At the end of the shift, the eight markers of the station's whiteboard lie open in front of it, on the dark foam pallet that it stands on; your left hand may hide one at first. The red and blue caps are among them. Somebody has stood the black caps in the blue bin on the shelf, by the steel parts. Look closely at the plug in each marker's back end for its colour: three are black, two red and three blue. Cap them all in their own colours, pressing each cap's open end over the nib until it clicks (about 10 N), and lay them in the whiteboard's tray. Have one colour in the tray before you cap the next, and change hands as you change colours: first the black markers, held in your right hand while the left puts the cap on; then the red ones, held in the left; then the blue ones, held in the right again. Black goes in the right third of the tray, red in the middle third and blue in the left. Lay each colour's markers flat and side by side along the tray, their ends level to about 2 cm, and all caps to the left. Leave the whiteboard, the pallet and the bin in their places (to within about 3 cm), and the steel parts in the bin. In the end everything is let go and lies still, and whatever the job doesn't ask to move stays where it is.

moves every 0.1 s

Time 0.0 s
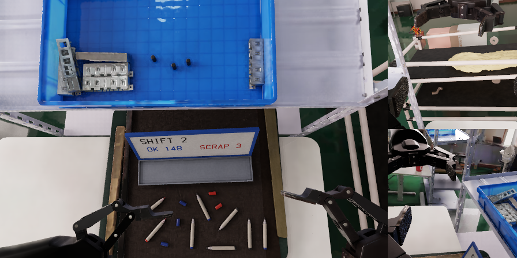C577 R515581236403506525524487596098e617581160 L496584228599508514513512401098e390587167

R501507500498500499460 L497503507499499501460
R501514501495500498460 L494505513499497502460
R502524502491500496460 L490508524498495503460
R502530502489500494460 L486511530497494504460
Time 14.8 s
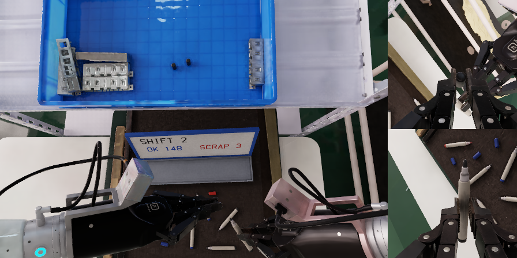C577 R519644223435574486550556566010e603562191 L508623240589544515544430444010e393578179

R494471503504494509491e502489500 L507495492492503496491
R497477501503496507491 L506495496494503497491
R499482499503497507491 L506493496495503497491
R500484498504497507491 L505493496495503496491
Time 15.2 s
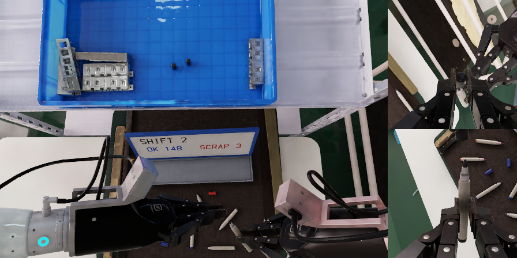C577 R518635223428568486540556572010e603560191 L509622237591541508539423449010e396579183

R501488497503497506491 L505493497495503497491
R501490497502497504491e503494499 L504494498496503497491
R501492498501498503491e502492499 L505493498497503497491
R501491500 L506492496498501498491
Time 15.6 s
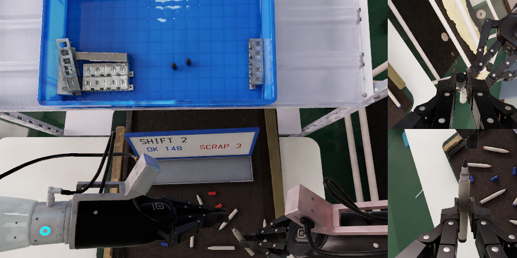C577 R518632223425564486534556575010e605559190 L511621235592539502535419453010e399579187

R501491499 L508489494499501499491
R501494498 L504491496
R500498499 L500496500
L499498501
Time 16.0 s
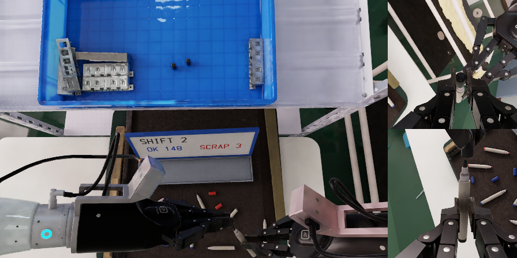C577 R519630222425564486534556575010e605558189 L512619234592538501534419453010e399578187

L499498501
L500498501
L500498501
L500498501
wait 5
L499500499
L498500498
L499501498
L500502498
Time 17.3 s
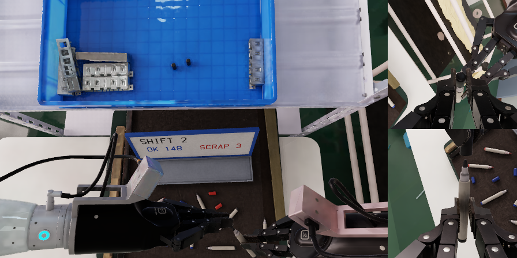C577 R519630222425564486534556575010e605558189 L512619234592538501534419453010e399578187

L501502498
L501501498
hold
hold
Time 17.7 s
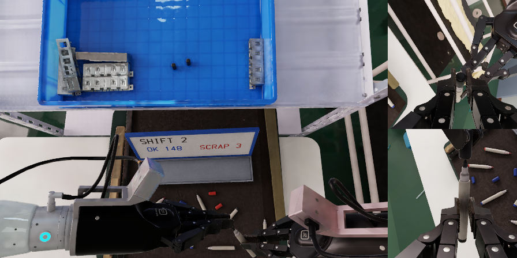C577 R519630222425564486534556575010e605558189 L512619233592538501534419453010e398578186

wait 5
L500501500
hold
L501502499
L501503498
L502504496
Re502492499 L502505496
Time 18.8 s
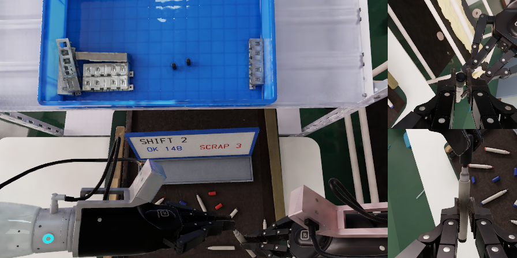C577 R519630222425564486533556576010e605557189 L513620232593538501534419453010e398579186

Re502491499 L503506495
L504506495
R500499500 L504506494
R500500500 L503507494
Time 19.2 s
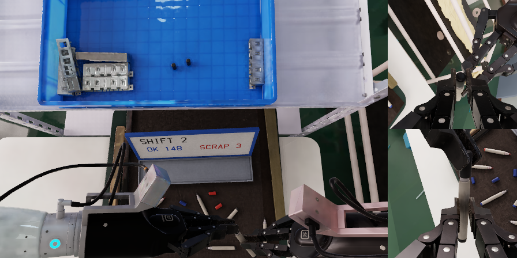C577 R519630222425564486534556575010e605556190 L515621231593538501534419453010e398580185

L501505496
R498497503 L502505496
R496495505 L503505495
R494493506e496488505 L504507493
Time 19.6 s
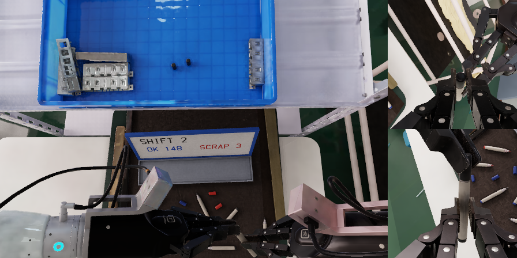C577 R519630222426565485534557575010e605555190 L515622230593538502534419453010e397581184

R494493505e497488503 L503506493
R493492506501501503491 L502505494
R492491506502501503491 L501504494
R492492506501501503491 L501504493
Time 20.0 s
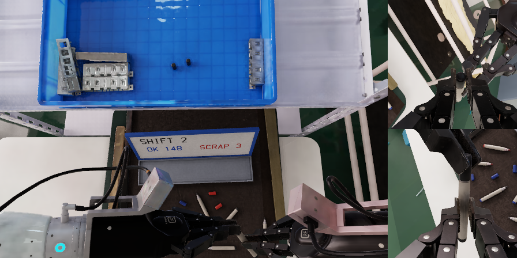C577 R519630222426565485534556575009e604553191 L516623230593538503534419453010e397581183

R493492506 L501504493
R493492505 L501505493
R493492505 L501505493
R495493504 L502505493
